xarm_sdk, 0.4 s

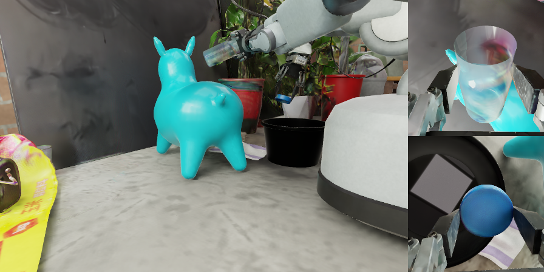R 299 -100 240, 7 37 -92, 67 67 32, 58. L 440 40 410, 91 -41 -1, -18 -37 -91, 53. Camera -193 794 295, 70 -69 -20, -70 -71 0
right.set_servo_cartesian([298.8, -100.4, 240.1, 160.9, -11.9, 138.7])
right.set_gripper_position(487)
left.set_servo_cartesian([439.7, 40.1, 410.0, -90.8, -24.0, -113.7])
left.set_gripper_position(445)

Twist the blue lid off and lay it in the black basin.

right.set_servo_cartesian([280.5, -114.2, 184.0, 172.4, -16.3, 136.0])
right.set_gripper_position(150)
left.set_servo_cartesian([437.7, 38.2, 418.0, -93.2, -25.9, -114.0])
left.set_gripper_position(112)
